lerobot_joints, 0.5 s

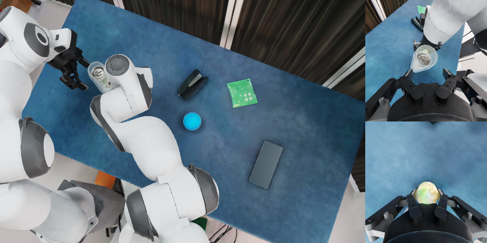R joints 44 49 9 -88 -10 136 62, 440 302 23, 0 0 -100, -78 -63 0, 56. L joints 5 6 33 -134 -35 113 66, 390 425 170, 4 -57 -82, -78 -53 33, 85. Camera 218 -64 1473, 16 11 -98, 53 -85 -1
{"right_j1.pos": 44.1, "right_j2.pos": 48.8, "right_j3.pos": 8.9, "right_j4.pos": -87.8, "right_j5.pos": -9.6, "right_j6.pos": 136.1, "right_j7.pos": 62.5, "right_grip.pos": 66, "left_j1.pos": 4.9, "left_j2.pos": 6.3, "left_j3.pos": 33.3, "left_j4.pos": -134.3, "left_j5.pos": -34.6, "left_j6.pos": 113.1, "left_j7.pos": 65.6, "left_grip.pos": 99}

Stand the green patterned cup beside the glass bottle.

{"right_j1.pos": 44.1, "right_j2.pos": 48.8, "right_j3.pos": 8.9, "right_j4.pos": -87.8, "right_j5.pos": -9.5, "right_j6.pos": 135.5, "right_j7.pos": 62.5, "right_grip.pos": 100, "left_j1.pos": 4.9, "left_j2.pos": 6.3, "left_j3.pos": 33.3, "left_j4.pos": -134.3, "left_j5.pos": -34.6, "left_j6.pos": 113.1, "left_j7.pos": 65.6, "left_grip.pos": 99}
